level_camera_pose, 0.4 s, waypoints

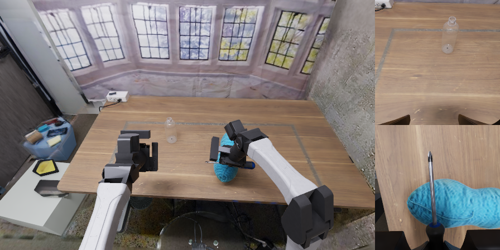R 201 701 433, -16 95 26, 16 -23 96, 21. L -175 620 390, 3 65 76, 100 0 -3, 74. Camera 842, -1 72 69, 100 2 0
R550675358484595526516477596021 L456655348503565576600500497074

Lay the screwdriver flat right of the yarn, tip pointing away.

R578669363499594535567475570000
